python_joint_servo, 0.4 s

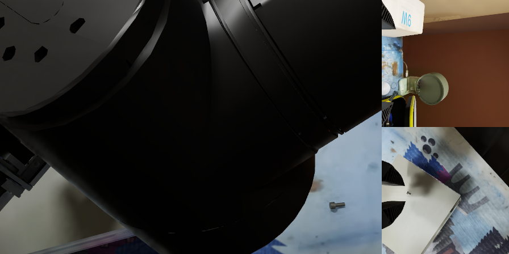R joints -91 -8 109 -122 -21 66 54, 278 60 138, 0 0 -100, 71 71 0, 23. L joints 21 10 4 -137 9 38 -5, 471 223 213, 95 -16 -28, -17 -99 0, 94. Camera 152 -18 854, 18 3 -98, -8 -100 -4
right.servo_j([-1.589, -0.146, 1.896, -2.129, -0.361, 1.153, 0.939])
right.gripper.move(0.023)
left.servo_j([0.359, 0.181, 0.066, -2.388, 0.165, 0.660, -0.092])
left.gripper.move(0.094)

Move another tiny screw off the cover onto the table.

right.servo_j([-1.583, -0.140, 1.898, -2.124, -0.362, 1.152, 0.934])
right.gripper.move(0.024)
